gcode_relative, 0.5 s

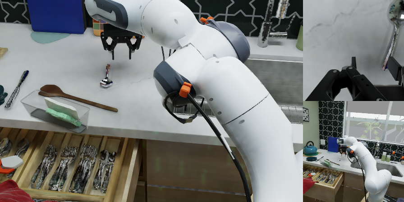R 715 -352 317, 9 -5 -99, 77 64 4, 56. Camera -19 553 1002, 44 -66 -61, -83 -56 0

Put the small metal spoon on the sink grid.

G91 G1 X13.5 Y35.9 Z0.1 A1.1 B0.2 C-2.3 S55.9
